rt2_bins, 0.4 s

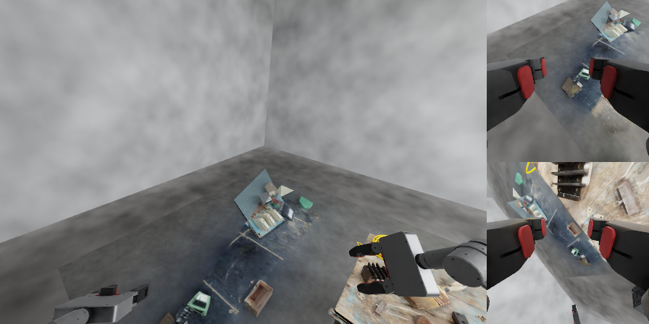R 729 -495 94, 56 15 -82, -83 1 -56, 106. L 702 437 -8, 74 4 -67, 2 -100 -3, 106. Base. Camera 121 1 824, 92 -2 -40, 0 -100 3

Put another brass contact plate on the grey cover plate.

0 129 151 127 130 126 137 0 128 128 128 128 128 128 0 128 128 128
